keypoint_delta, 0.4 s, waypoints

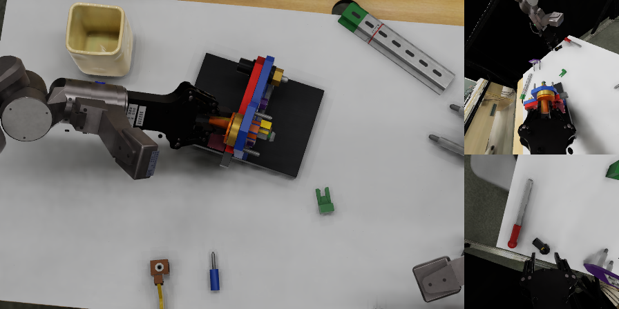R 363 1051 70, 0 100 1, -30 -1 96, 50. L -16 958 247, 91 41 -1, -27 58 -77, 18. Camera 1087, 0 98 20, 100 0 0

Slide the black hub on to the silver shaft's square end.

R499514499499499505502499497 L500500500505490514495510486
